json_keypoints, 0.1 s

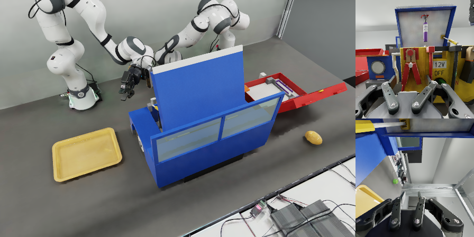R 449 -337 358, 77 -64 -6, 4 -4 100, 39. L 297 78 117, 100 2 4, 2 -100 0, 85. Camera 1335 -459 1077, -64 29 -71, 41 91 0
{"right": {"points": [357.1, -260.2, 364.3, 448.2, -335.4, 327.9, 450.7, -337.6, 387.2]}, "left": {"points": [177.1, 76.2, 112.3, 297.8, 25.6, 117.4, 296.2, 130.6, 117.4]}}

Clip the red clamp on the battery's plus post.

{"right": {"points": [357.1, -260.2, 364.3, 448.3, -335.3, 327.8, 450.7, -337.6, 387.4]}, "left": {"points": [176.6, 75.7, 112.6, 297.3, 25.0, 117.5, 295.7, 130.0, 117.8]}}
